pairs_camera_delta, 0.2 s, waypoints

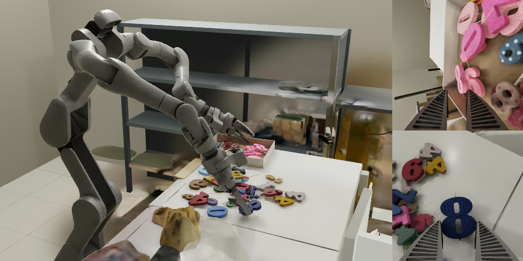R 169 269 1572, 49 80 34, 20 28 -94, 65. L 256 37 2153, 85 52 2, -49 78 38, 37. Camera 832, 0 -94 -34

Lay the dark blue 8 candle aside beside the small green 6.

R: position x=-1 y=+7 z=+2 rotation rx=-0.3 ry=-0.5 rz=-0.2 grip=-4 | L: position x=+0 y=+0 z=+0 grip=+2
